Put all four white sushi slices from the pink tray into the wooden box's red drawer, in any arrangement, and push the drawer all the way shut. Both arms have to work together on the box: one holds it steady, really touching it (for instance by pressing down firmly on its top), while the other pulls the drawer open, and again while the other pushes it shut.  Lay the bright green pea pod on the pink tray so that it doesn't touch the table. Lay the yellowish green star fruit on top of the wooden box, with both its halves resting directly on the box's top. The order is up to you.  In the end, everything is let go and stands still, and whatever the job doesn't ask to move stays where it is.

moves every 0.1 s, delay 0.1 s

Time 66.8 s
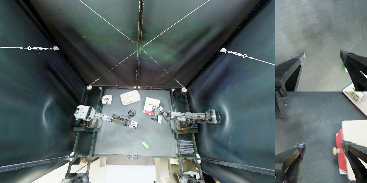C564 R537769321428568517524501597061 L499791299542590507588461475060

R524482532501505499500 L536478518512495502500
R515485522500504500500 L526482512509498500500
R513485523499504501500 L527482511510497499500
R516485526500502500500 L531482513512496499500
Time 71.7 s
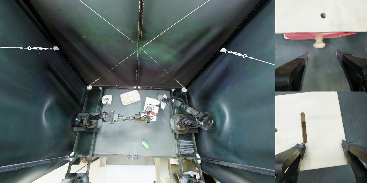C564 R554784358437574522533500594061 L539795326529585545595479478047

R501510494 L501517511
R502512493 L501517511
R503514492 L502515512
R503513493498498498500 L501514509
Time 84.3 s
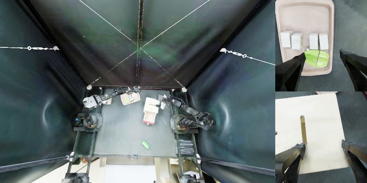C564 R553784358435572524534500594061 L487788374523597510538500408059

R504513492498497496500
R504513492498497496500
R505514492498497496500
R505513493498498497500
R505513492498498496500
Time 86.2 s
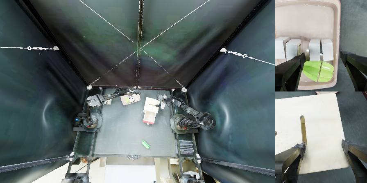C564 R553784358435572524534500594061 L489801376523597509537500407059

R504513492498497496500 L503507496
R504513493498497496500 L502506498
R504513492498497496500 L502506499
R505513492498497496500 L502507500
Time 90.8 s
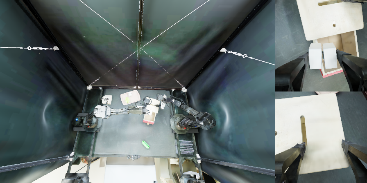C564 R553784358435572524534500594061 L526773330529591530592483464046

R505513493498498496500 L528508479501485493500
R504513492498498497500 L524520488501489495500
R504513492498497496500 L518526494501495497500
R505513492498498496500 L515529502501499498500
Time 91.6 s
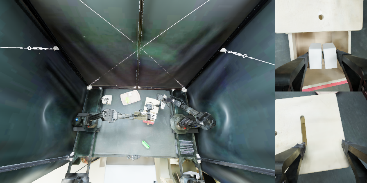C564 R553784358435572524534500594061 L538789325529589534595478478046

R505513492498498496500 L508508513
R504513492498497496500 L508503511
R504513491497497496500 L507501509
R505513492498498496500 L507500507
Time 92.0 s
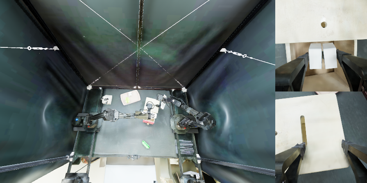C564 R553784358435572524534500594061 L539794328528589535595478479046

R504513493498498496500 L507499506
R504513492498497496500 L507500505
R505513493498497496500 L506500506
R505513493498498496500 L506499507
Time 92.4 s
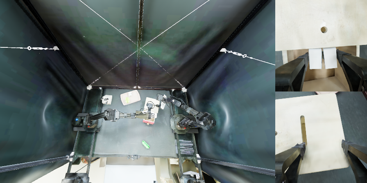C564 R553784358435572524534500594061 L540797330528589535595478479046

R504512493498498497500 L505496505
R504513492498497496500 L504494504
R505513492498497496500 L504493502
R504512492498497497500 L504493501
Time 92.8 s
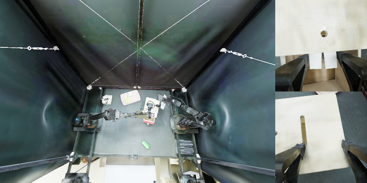C564 R553784358435572524534500594061 L541798331528589535595478479046

R504513492498497496500 L504493501
R504513492498498496500 L503494502
R504513492498498496500 L502495502
R505513492498497496500 L501496501
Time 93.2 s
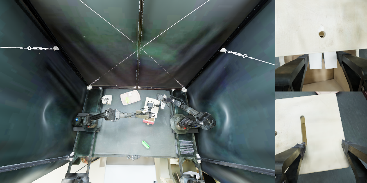C564 R553784358435572524534500594061 L541797331529589535595477479046

R505513492498497496500 L502496501
R505513492497498496500 L500498501
R504513492498497496500 L500498501
R505514492498497496500
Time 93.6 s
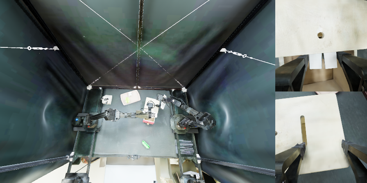C564 R553784358435572524534500594061 L542797331530589535595477478046

R504513492498497496500
R505513492498497496500
R504513492498497496500
R504513492498497496500
R504513492498497496500
R504513492498497496500
R504513492498497496500
R504513493498498496500 L500499500500500499514
R505513492498498496500 L500499499500500499509
R505513493498498496500 L499499499500499500505
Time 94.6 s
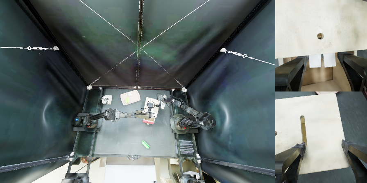C564 R553784358435572524534500594061 L542797331531588535595476478055

R505513493498497496500 L499498500
R505513493498498496500
R504513492498497496500
R504513492498497496500 L494485490
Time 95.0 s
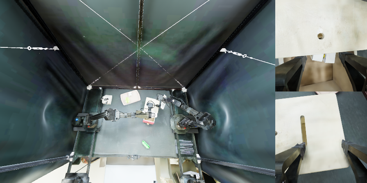C564 R553784358435572524534500594061 L542797331530589535595476479054

R505513492498498496500 L489474481
R505513493498498496500 L483460481500504501500
R505513492498497496500 L481454483500509503500
R505513492498497496500 L477462499500513504500
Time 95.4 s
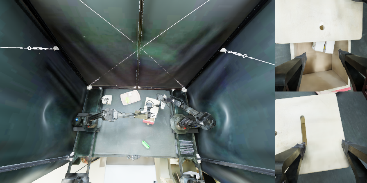C564 R553784358435572524534500594061 L537786328530589535595477477054

R504513492498497496500 L475475512499515506500
R504513492498497496500 L478485520499512505500
R505513492498497496500 L478491527499511505500
R505513493498498496500 L476495528498513505500
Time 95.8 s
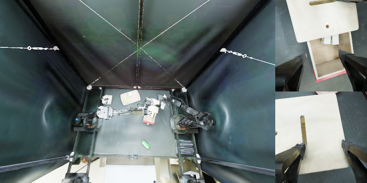C564 R553784358435572524534500594061 L528775333530591530590484459054

R504513493498498496500 L476496527498513505500
R504513492498497496500 L476498530498512504500
R505513492498497496500 L476500531498511504500
R505513492498498496500 L476502531498512504500
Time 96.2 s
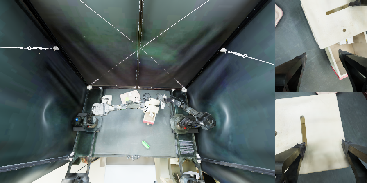C564 R553784358435572524534500594061 L520772342529593524583488446054

R504513492498497496500 L484503522498507503500
R504513492498497496500 L484505522498507503500
R505513493498498496500 L481508523498509504500
R504512493498498497500 L478508529498511504500
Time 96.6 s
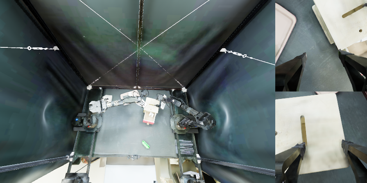C564 R553784358435572524534500594061 L513771351528594520577491437054

R505513492498497496500 L484507524498506503500
R504513492498497496500 L484508523498506503500
R504513492498498497500 L482509524498509504500
R504513492498498496500 L479512528497511504500
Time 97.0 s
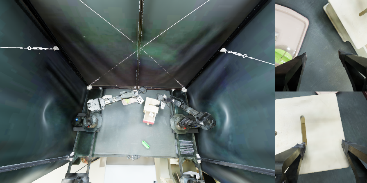C564 R553784358435572524534500594061 L506771361526595516568493427054

R505513492498498496500 L484510523498506503500
R505513492498497496500 L484511523498506503500
R504513492498497496500 L482513523498510504500
R505513492498497496500 L479515528498512504500
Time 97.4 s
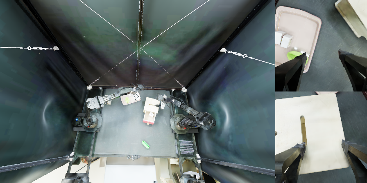C564 R553784358435572524534500594061 L500773369524596513561495421054

R505513492498497496500 L483513523498506503500
R505513493498498496500 L484517522498506504500
R504513492498497496500 L484521523498511505500
R504513492498497496500 L482525526498513506500
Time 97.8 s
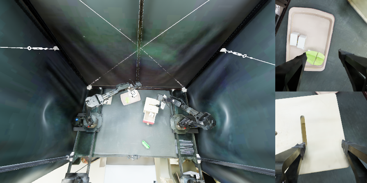C564 R553784358435572524534500594061 L493774379522597511551498414054

R505513492498497496500 L487520520498507504500
R505513492498497496500 L491521517498506503500
R504513493498498496500 L494523514498508502500
R504512493498497496500 L494524514498508502500
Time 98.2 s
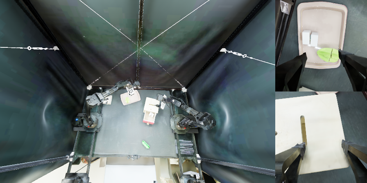C564 R553784358435572524534500594061 L487778386518598508540500408054

R505513492498497496500 L494522514498506502500
R505513493498498496500 L495521511498504502500
R504513492498497496500 L499519506498503501500
R504513492498497496500 L501519504
